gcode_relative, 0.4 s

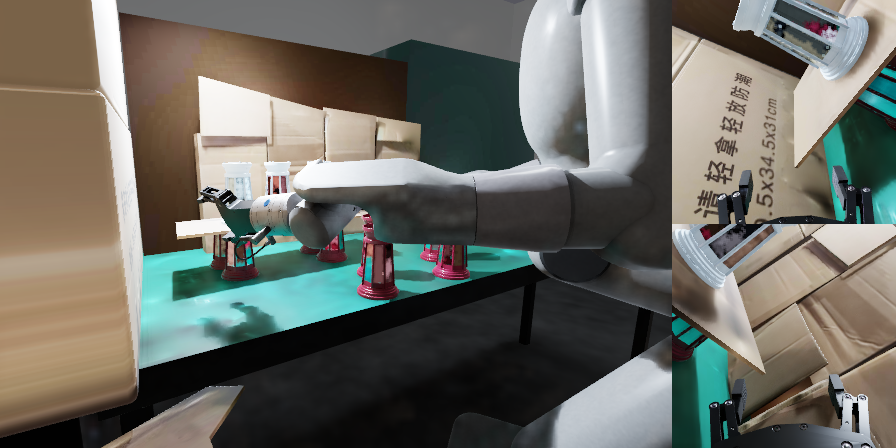R 480 -184 139, 81 58 7, 24 -44 86, 71. L 540 317 145, 95 -27 -14, -25 -41 -88, 71. Camera 93 774 252, 43 -88 -19, -90 -44 0

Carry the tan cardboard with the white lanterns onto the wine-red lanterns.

T1 G91 G1 X3.2 Y13.4 Z-11.0 A-12.5 B-7.8 C8.3 S70.6
T2 G91 G1 X16.2 Y-0.3 Z-12.3 A11.3 B-7.9 C-5.8 S70.6
